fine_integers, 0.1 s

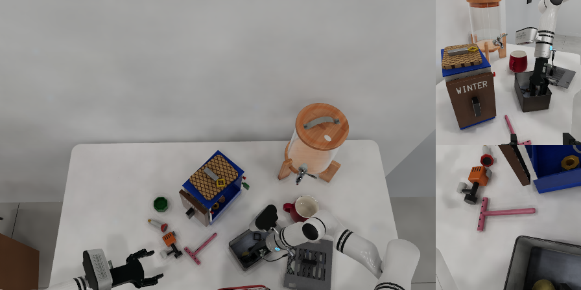R 284 -59 31, -3 49 -87, 66 -65 -39, 39. L 241 222 203, 30 -78 -56, -93 -36 0, 62. Camera 55 46 1328, 44 -2 -90, -7 -100 -1
28378,-5949,3079,-24746,-9376,-2026,3910,24088,22205,20350,19631,-13498,10484,6200

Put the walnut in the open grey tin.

28385,-5977,3055,-24745,-9395,-2036,4496,24108,22203,20349,19636,-13504,10476,6200
